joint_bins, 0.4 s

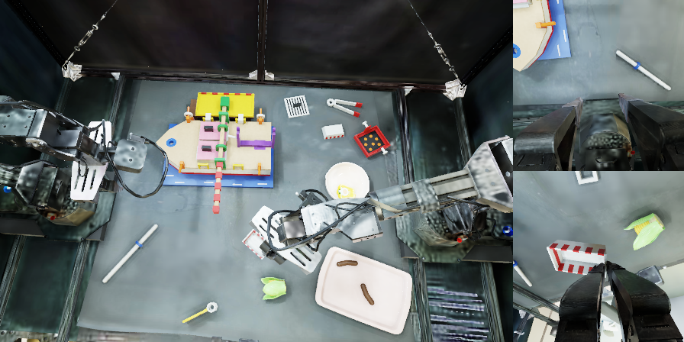R joints 13 5 12 2 55 140, -115 -41 151, -10 27 -96, -60 -78 -16, 1. L joints 0 -38 33 0 84 -1, 9 277 235, 0 -17 -99, -100 0 0, 38. Camera -208 -18 899, 35 2 -94, 6 -100 0

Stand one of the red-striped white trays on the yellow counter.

107 123 117 128 146 132 0 128 128 128 128 128 128 154
